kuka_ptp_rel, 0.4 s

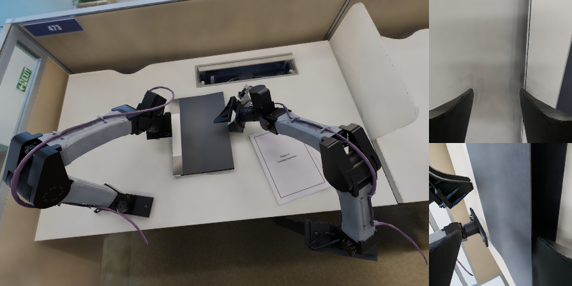R joints 39 137 95 6 -41 64, 360 64 57, 7 89 -45, -3 -45 -89, 77. L joints -20 95 55 -34 -10 -31, 294 304 28, 32 6 -94, 21 -98 0, 54. Camera 51 2 715, 32 11 -94, 14 -99 -7

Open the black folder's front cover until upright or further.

R: PTP_REL {A1 2.52, A2 2.21, A3 8.05, A4 -0.94, A5 -0.60, A6 3.56}
R: GRIP(76.5)
L: PTP_REL {A1 0.62, A2 -0.54, A3 -0.80, A4 0.34, A5 -0.05, A6 0.72}
L: GRIP(55.6)
